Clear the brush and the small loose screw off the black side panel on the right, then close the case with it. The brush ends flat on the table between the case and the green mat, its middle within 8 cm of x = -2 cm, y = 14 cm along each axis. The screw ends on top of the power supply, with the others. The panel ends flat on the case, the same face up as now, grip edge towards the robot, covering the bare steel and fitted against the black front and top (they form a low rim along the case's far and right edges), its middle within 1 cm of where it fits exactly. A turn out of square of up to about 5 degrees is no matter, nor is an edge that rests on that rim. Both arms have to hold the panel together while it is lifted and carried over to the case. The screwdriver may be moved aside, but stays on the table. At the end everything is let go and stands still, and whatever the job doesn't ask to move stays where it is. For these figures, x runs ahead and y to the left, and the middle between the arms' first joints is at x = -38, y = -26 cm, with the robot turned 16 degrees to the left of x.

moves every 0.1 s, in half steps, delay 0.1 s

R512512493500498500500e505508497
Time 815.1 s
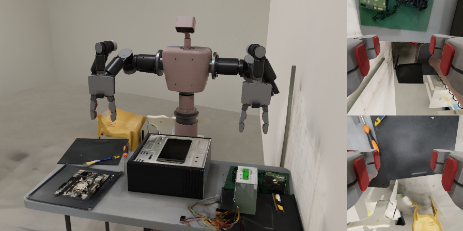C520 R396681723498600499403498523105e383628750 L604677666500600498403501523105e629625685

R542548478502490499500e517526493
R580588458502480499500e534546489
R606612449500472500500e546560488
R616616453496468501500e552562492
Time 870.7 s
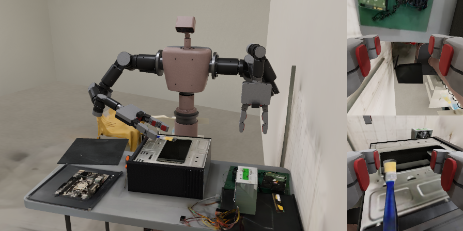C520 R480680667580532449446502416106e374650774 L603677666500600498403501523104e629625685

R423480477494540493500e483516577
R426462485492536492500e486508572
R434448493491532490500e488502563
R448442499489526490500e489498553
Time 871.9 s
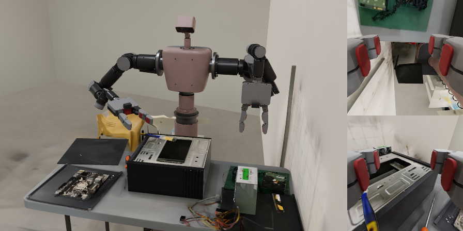C520 R455665661554518418416504446106e370653797 L603677666500600498403501523106e629625685

R490508494500502500500e505506503
R465528485502510501500e504506507
R431554473508520500500e501502510
R396578466509530502500e499500513
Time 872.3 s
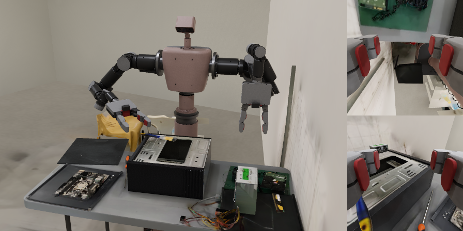C520 R450669658549519415413505451106e370653798 L603677666500600498403501523106e629625685

R365594468509536502500e498498517
R343606478509540504500e499500521
R324604491507544504500e490486517
R317600512504542507500e494492522
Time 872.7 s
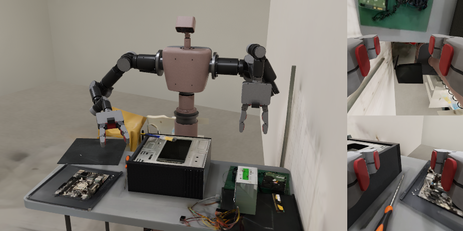C520 R418689652522525406403506478106e370653802 L603677666500600498403501523105e629625685

R318590532500538508500e498496525
R327574550497534511500e497492526
R347556564493528512500e496492524
R373542573489520511500e498492525
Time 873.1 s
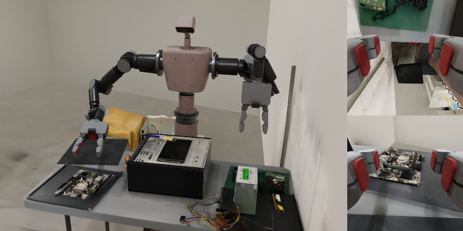C520 R379706659493524403400500507106e369651808 L603677666500600498403501523105e629625685

R403528580488510509500e498492523
R432518585489502507500e496490524
R458514584491496505500e497490521
R485512583492490502500e498492517
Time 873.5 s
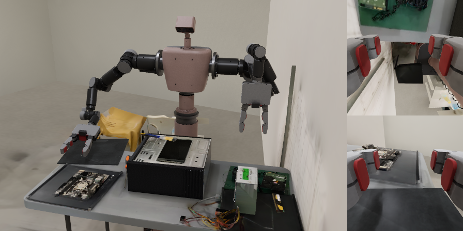C520 R360711676486514402401496514106e368649813 L603677666500600498403501523104e629625685

R502510578494488500500e498492515
R513512573498486499500e497492513
R520512567499484496500e499492511
R521512556501486496500e498494509
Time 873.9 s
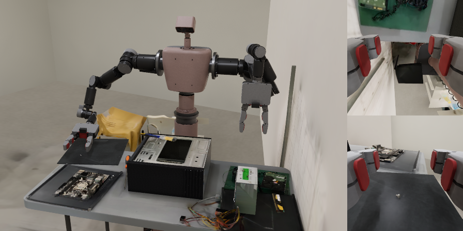C520 R361713693496509401400497504106e368647816 L603677666500600498403501523104e629625685

R515508541501490498500e498494507
R508504523501494498500e499498504
R502502508e501498502
hold
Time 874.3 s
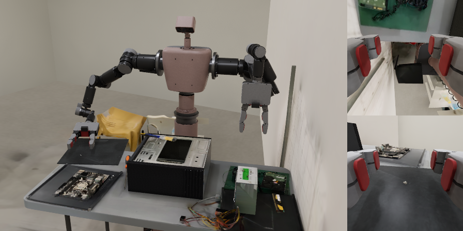C520 R363714700502510401400500498106e368647817 L603677666500600498403501523106e629625685

hold
hold
hold
hold
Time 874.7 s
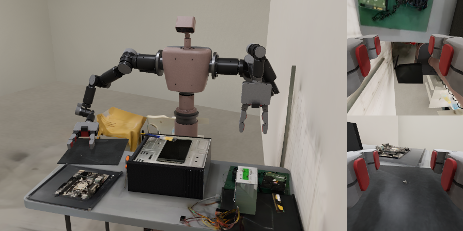C520 R363714700502510401400500498106e368646817 L603677666500600498403501523106e629625685

hold
hold
hold
hold
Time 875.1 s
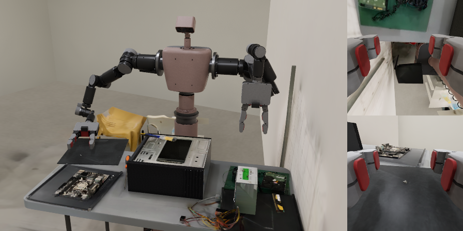C520 R363714700502510401400500498106e368646817 L603677666500600498403501523106e629625685

hold
hold
hold
hold
